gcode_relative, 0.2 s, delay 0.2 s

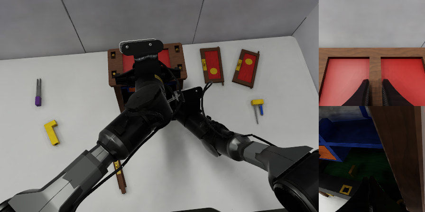R 448 -42 91, 75 51 -41, 39 -85 -35, 0. L 475 6 243, 78 1 -63, 2 -100 1, 14. Camera 156 6 760, 37 -4 -93, -9 -100 1

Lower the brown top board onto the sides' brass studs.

T1 G91 G1 X0.0 Y0.0 Z0.0 A0.0 B0.0 C0.0 S0.2
T2 G91 G1 X-0.3 Y0.4 Z-0.3 A0.0 B0.0 C0.0 S0.0
